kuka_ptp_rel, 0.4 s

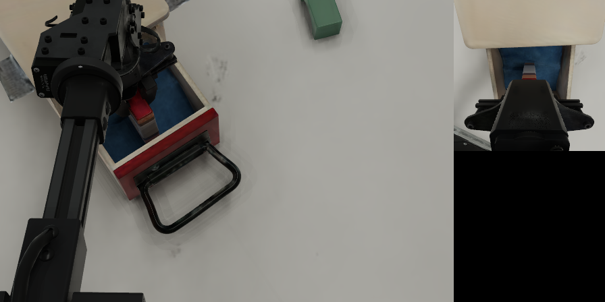R joints 6 10 15 1 63 -34, 324 32 110, 1 0 -100, 63 -78 1, 17. Camera 84 -86 766, 29 3 -96, 11 -99 0

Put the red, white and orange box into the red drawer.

PTP_REL {A1 -0.04, A2 0.12, A3 -0.17, A4 0.00, A5 0.06, A6 -0.04}
GRIP(0.0)
